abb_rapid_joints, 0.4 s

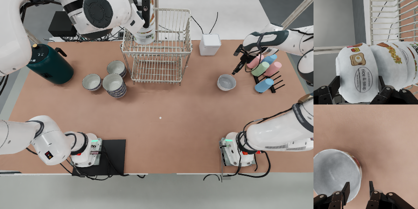R joints -7 19 -3 -118 9 126 -67, 533 -597 106, -16 13 -98, 76 -62 -20, 39. L joints -48 -5 6 -108 61 149 19, 584 110 578, 88 -16 -45, -44 8 -89, 73. Camera -55 18 936, 36 1 -93, -1 -100 -2
T_ROB_R: MoveAbsJ [-7.2,19.4,-3.2,-117.9,9.1,126.3,-66.6], vmax, fine, tool0;
T_ROB_R: g_MoveTo 39.3;
T_ROB_L: MoveAbsJ [-47.9,-5.2,6.4,-108.0,60.8,148.5,18.9], vmax, fine, tool0;
T_ROB_L: g_MoveTo 72.7;

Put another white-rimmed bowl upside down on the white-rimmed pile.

T_ROB_R: MoveAbsJ [-7.1,19.6,-3.1,-118.5,9.2,126.9,-66.5], vmax, fine, tool0;
T_ROB_R: g_MoveTo 39.7;
T_ROB_L: MoveAbsJ [-47.9,-5.2,6.4,-108.0,61.0,148.5,18.9], vmax, fine, tool0;
T_ROB_L: g_MoveTo 32.5;
